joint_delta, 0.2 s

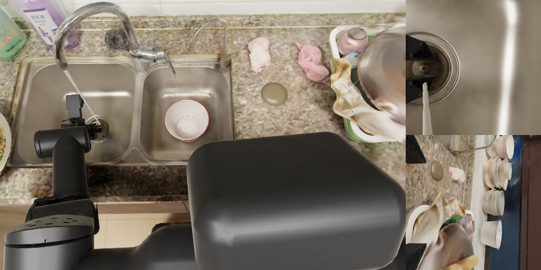R joints 94 -23 -31 -144 -33 -22 4, 231 -346 203, 95 14 -29, 16 -99 3, 108. L joints -17 20 6 -55 2 43 -17, 454 452 -207, 45 3 -89, 8 -100 0, 23. Camera 57 59 828, 33 -1 -94, -2 -100 0

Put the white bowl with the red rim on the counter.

L538505513389507576498501
